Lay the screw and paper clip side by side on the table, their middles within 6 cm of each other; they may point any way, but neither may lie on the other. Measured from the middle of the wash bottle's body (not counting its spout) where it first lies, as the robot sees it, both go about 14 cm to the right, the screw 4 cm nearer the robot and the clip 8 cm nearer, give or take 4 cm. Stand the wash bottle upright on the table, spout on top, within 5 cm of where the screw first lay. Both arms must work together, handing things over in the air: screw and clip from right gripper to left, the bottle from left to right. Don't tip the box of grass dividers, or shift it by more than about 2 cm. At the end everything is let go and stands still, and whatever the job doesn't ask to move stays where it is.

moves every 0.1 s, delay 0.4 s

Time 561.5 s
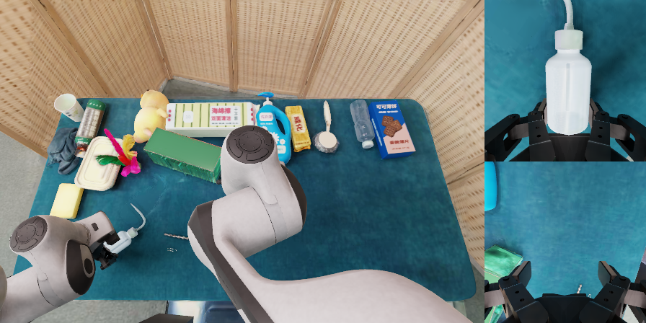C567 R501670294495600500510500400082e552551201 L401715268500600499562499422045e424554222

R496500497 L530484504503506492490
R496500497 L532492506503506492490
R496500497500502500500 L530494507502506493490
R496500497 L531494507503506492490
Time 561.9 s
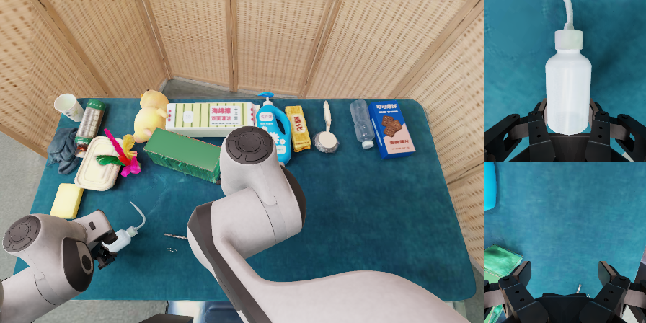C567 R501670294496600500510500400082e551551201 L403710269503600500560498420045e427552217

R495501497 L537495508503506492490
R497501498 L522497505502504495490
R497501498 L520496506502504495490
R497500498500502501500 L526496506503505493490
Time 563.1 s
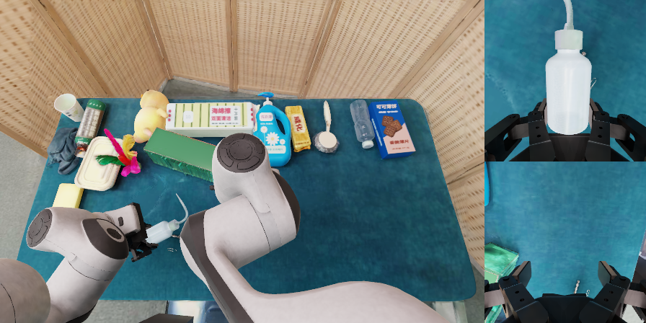C567 R498671290495600499506500400082e551551200 L438703277532595506537493407045e436550210

R496506499 L538496509503507491490
R496504500 L521499506502504495490
R497505500500501500500 L519499505502504496490
R498507500 L527496507503505494490
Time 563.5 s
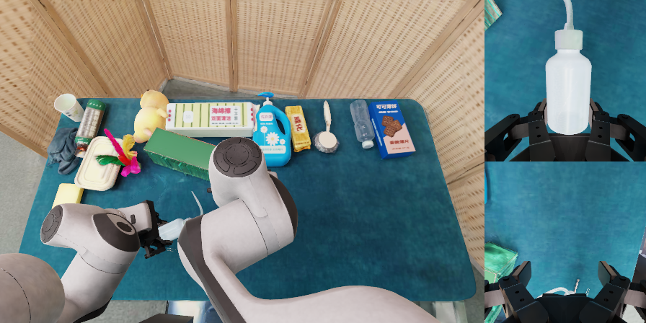C567 R497671289495600500505500400082e551550199 L450702279540591506530493405045e438550211

R497510499 L538495509503506491490
R497507500 L522499505502504495490
R497508500 L520499506502504495490
R498511501 L526497506502505494490
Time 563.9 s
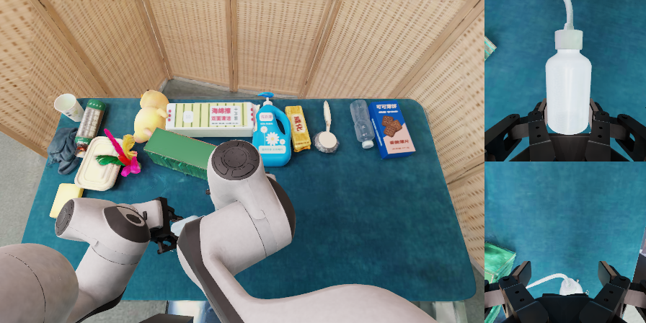C567 R496673289495600500504500400082e551551200 L461700282549587505521494402045e439551213

R497514500 L531496508502505493490
R498510501501501500500 L520499506502504496490
R498507501 L514499503501503496490
R498508501 L514498503501502497490
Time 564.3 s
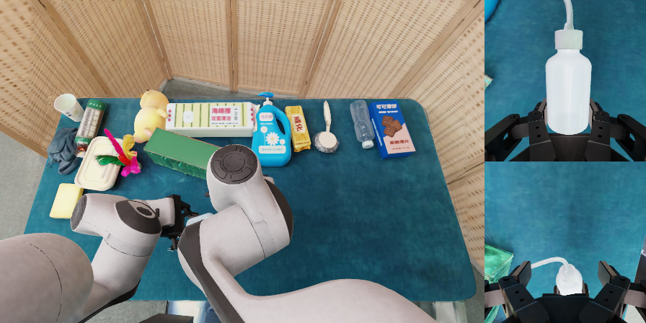C567 R495676288496600500504500400082e550551202 L472699284557582504513496401045e440552216

R498509501 L514498504501502497490
R498507501 L512499503501502498490
R499505501 L509500502501502498490
R499505501 L508499503501501498490
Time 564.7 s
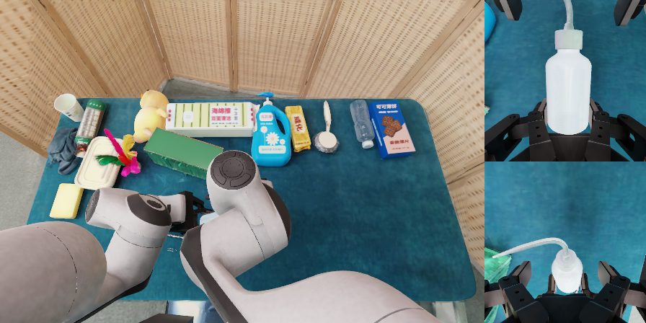C567 R495680288496600500503500400082e549552204 L481698286562578503508497400045e441553220

R498505501 L508499502501501498490
R498505501 L508500502501502498490
R499505501 L508500502
R499504501 L505500502
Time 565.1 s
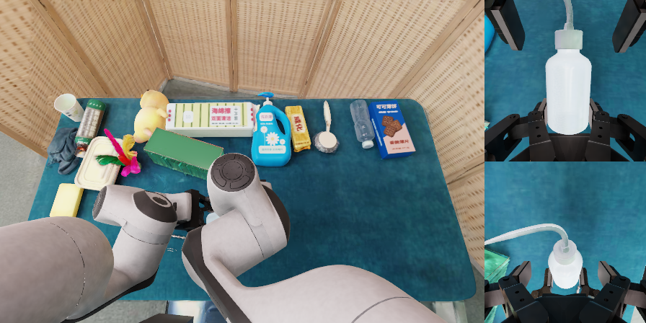C567 R495682288496600500503500400082e549552206 L485698287564576502505498400045e441553221

R499502501 L502499501
hold
hold
hold
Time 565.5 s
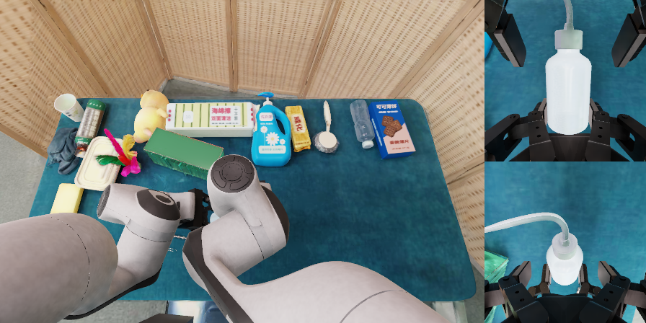C567 R495684288496600500504500400082e549552207 L488697288566575501503499400045e441553223

hold
R499507501
R499512501
R499510500
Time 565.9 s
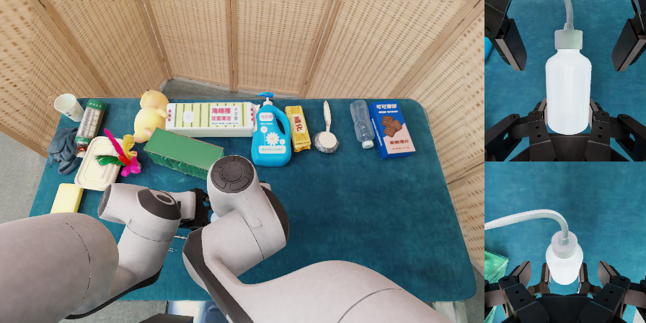C567 R494684288496600500503501400082e549553207 L488697288566575501503499400045e442553223

R500507500500500501487
R500505500500500500487
R500508499499500500491
R499508500
R499505501
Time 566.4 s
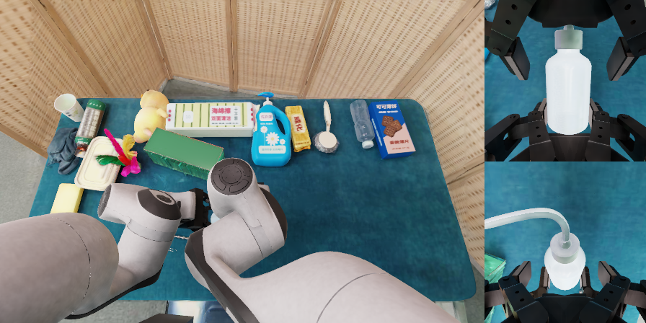C567 R494688289495600500503500400080e548554211 L488697288566575501503499400045e442553223

R499504501
R500505500
R500504500501500501460
R500503500501500501460
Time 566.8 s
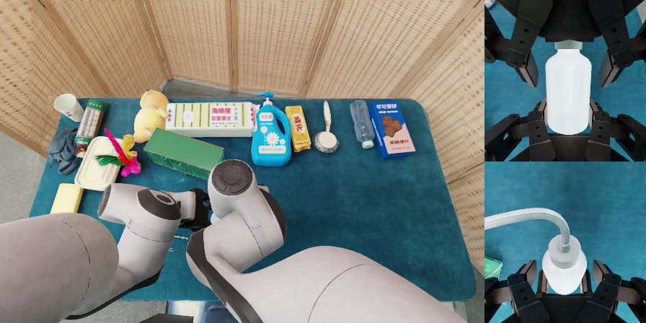C567 R494690288495600499503500400069e547554213 L488697288566575501503499400045e442553222

R500501499500500500460
R500500499499500500460
R500499500500500500460
R500499500500500500460
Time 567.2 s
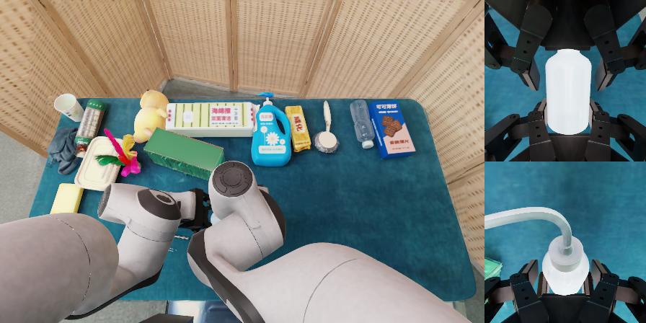C567 R494692289495600500503500400061e547555214 L488697288566575501503499400045e442553222

R500500500500500500460
R500500500500500500460 L500500500500500499531
L500500500500500499531
L493495500500500499534
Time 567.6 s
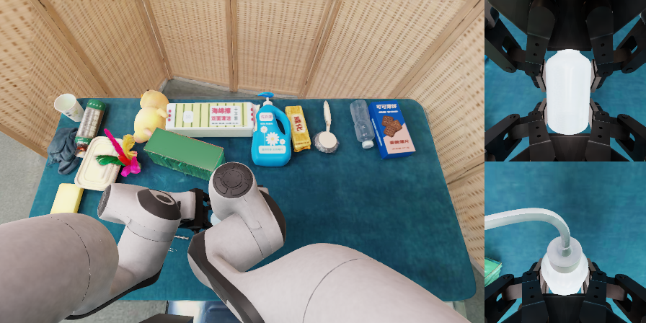C567 R494692288495600500503500400046e547555214 L488697288566575502503499400045e442553222

L485491500500500500526
R510500502500500497490 L475484499500501500522
R520501503500500494490 L471480499499501500512
R519501503500500495490 L478485499
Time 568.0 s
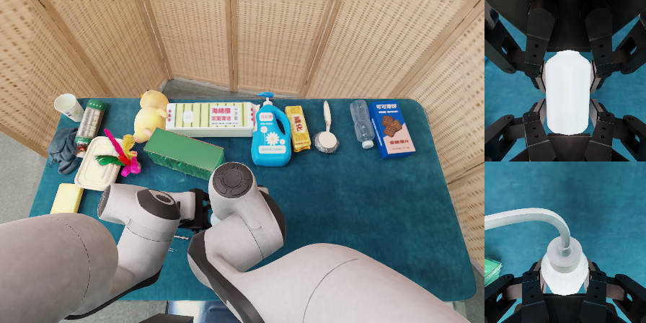C567 R494692288495600500503500400046e547555214 L488697288567575502503499400058e441553222

R522500503500500493490 L483488499
R530501504500500491490 L484490499
R538501507501500489490 L478485500
R521500504500500494490 L485490499
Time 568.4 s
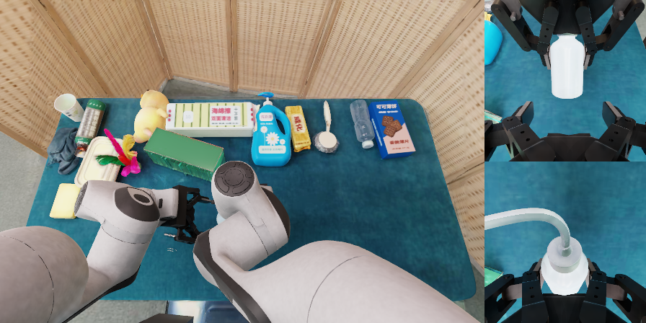C567 R499693290500600500503500400046e548555214 L478690288567575502503500400085e439551215

R520501502500500493490 L490494498
R527501504500500491490 L491494500
R537502507501500489490 L486490501
R521501505500500494490 L490493500
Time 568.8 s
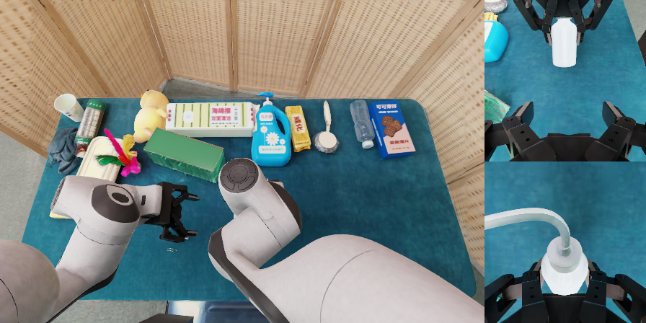C567 R511694292512599500503500400046e549555215 L471685288567574502503500400085e438550209

R519502503500500494490 L495498499
R527502504500500491490 L496499499
R538503507501500489490 L494497500
R521502505500500494490 L495497500
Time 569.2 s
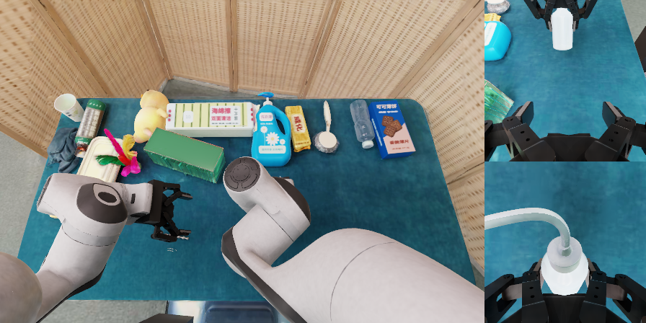C567 R522694293524597501504500400046e550555215 L468682288567574501503499400085e437549206

R519501504500500494490 L498499500
R527501504500500491490
R537502507501500489490
R521502505500500494490
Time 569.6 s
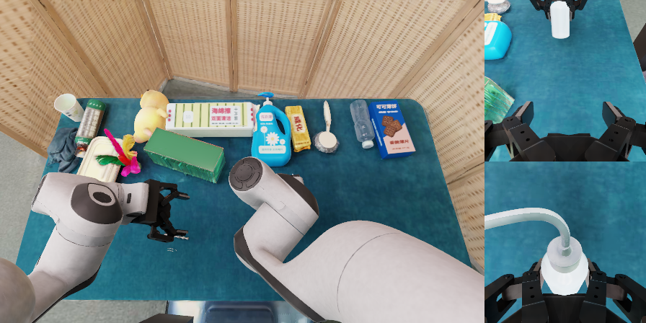C567 R534696295535594501504500400046e551556217 L466681288567575501503499400085e437549204

R519501504500500494490
R527501504500500491490
R537503506500500489490
R520503505500500494490
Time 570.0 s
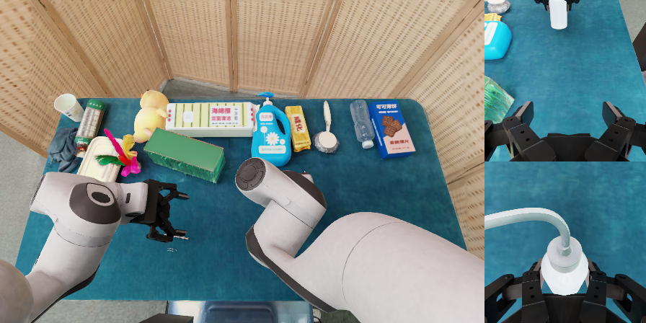C567 R545696297546589502504500400046e551557220 L466681288567575501503499400085e437549204

R519501505501500494490
R527501505501500491490
R535504505500500489490
R518504504500500495490
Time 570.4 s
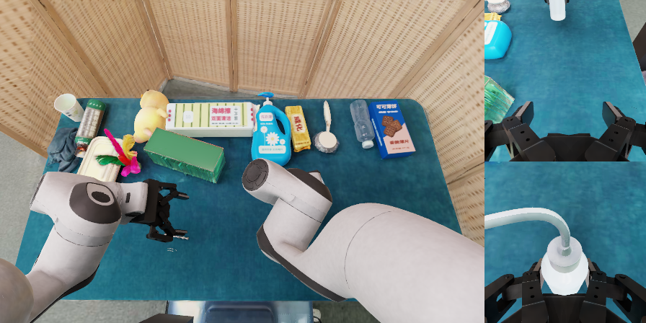C567 R556697299556583501504499400046e551558223 L466681288567575501503499400085e437549204

R512504503500500496490
R514504502500500495490
R518508503500500495490
R512507504500500497490
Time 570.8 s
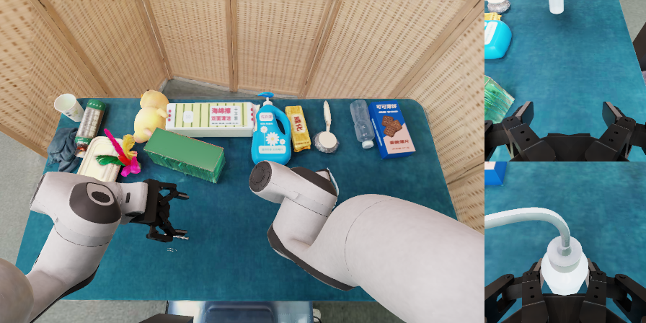C567 R567699301565576502504500400046e551560227 L466681288567575501503499400085e437549204

R506506502
R503507501
R501508500500500499490
R502507501
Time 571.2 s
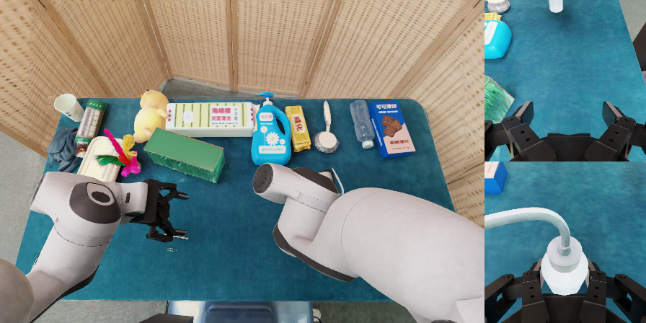C567 R573701302570572502504499400046e551562230 L466681288567575501503499400085e437549204

R501505501
R501505501
R500506501
R500504500
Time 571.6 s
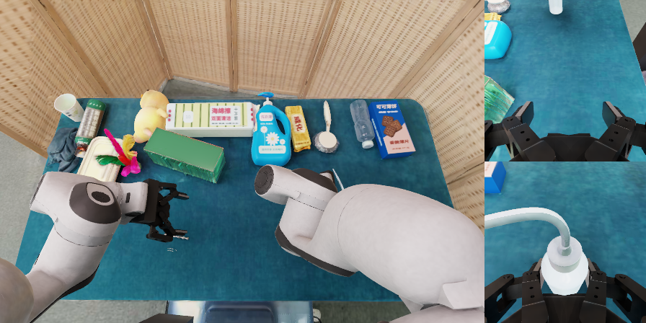C567 R574704302571571502504499400046e551564233 L466681288567575501503499400085e437549204

hold
hold
hold
R500499500501500500530
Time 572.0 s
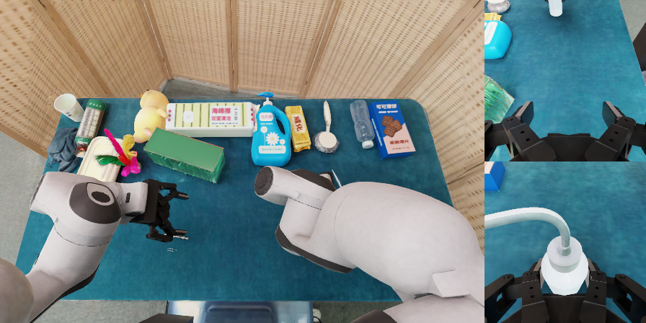C567 R575706302571570502504499400046e550565235 L466681288567575501503499400085e437549204

R499499500500500500530
R499499499500500500530
R499499499500500500523
R493493499500500500516
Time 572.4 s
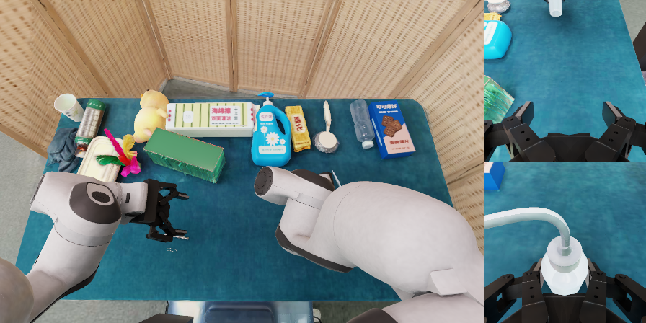C567 R575706303571570502504499400046e550566235 L466681288567575501503499400085e437549204

R487487498500500500507
R478477497499501500505
R474473496
R476475498499500500505
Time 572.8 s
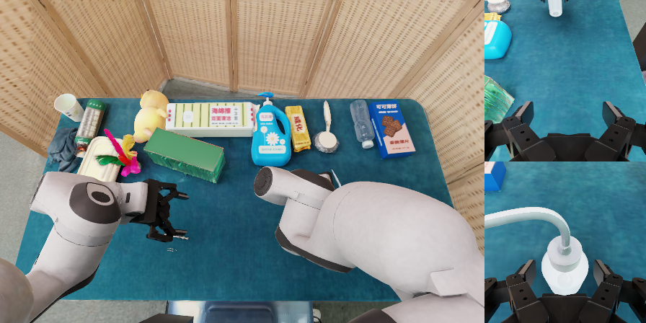C567 R574706303571570503504500400074e550565234 L466681288567575501503499400085e437549204

R481481498
R489490498
R493493498
R497496498
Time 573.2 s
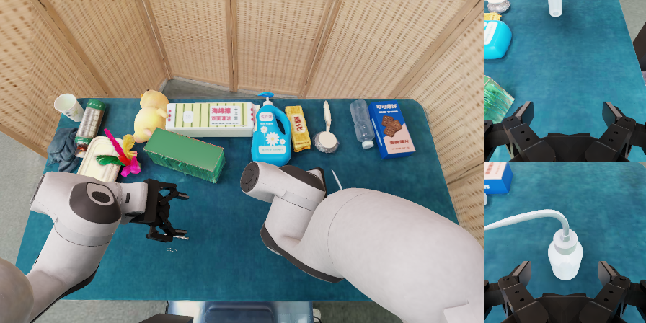C567 R565697303571570503504500400082e549562229 L466681288567575501503499400085e437549204

R499498498
hold
hold
hold
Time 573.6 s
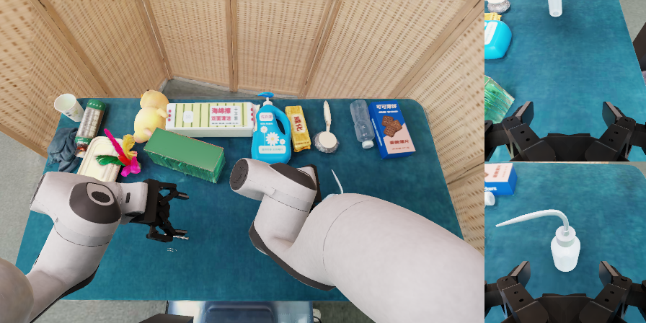C567 R561693303571570503504500400084e548560226 L466681288567575501503499400085e437549204

hold
hold
hold
hold
hold
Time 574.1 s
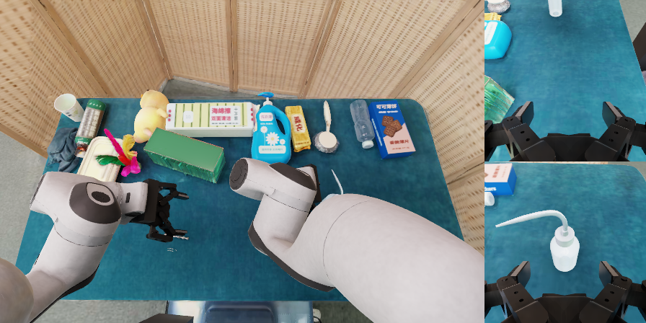C567 R560692302571570503504500400084e548560226 L466681288567575501503499400085e437549204

hold
hold
hold
hold
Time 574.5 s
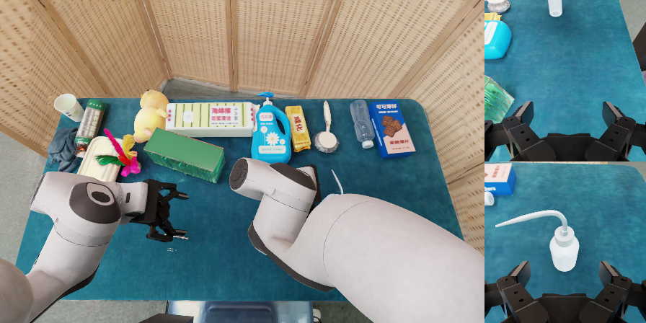C567 R560692302571570502504500400084e548560226 L466681288567575501503499400085e437549204

hold
hold
hold
hold
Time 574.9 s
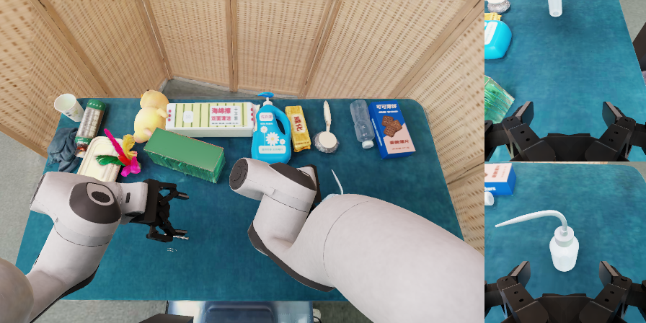C567 R560692302571570502504499400084e548560226 L466681288567575501503499400085e437549204

done
